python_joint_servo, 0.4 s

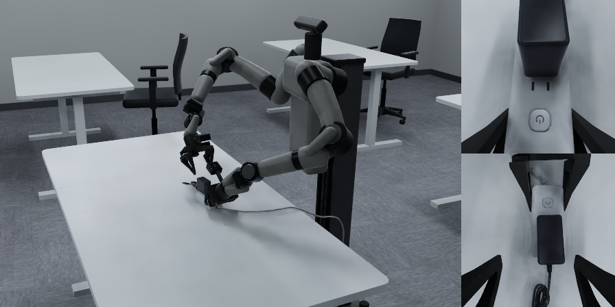R joints 59 149 68 -116 71 2 -44, 388 -31 103, -15 62 -77, 98 21 -2, 67. L joints -18 58 -50 -112 18 11 -33, 381 67 23, 17 -73 -66, -97 -22 0, 50. Camera 885 1715 826, -31 -89 -34, -95 33 0
right.servo_j([1.027, 2.599, 1.192, -2.030, 1.236, 0.037, -0.768])
right.gripper.move(0.067)
left.servo_j([-0.323, 1.007, -0.870, -1.950, 0.310, 0.195, -0.584])
left.gripper.move(0.050)

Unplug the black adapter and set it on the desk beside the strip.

right.servo_j([1.037, 2.647, 1.187, -1.995, 1.243, 0.014, -0.758])
left.servo_j([-0.325, 1.011, -0.876, -1.955, 0.308, 0.207, -0.583])
left.gripper.move(0.011)
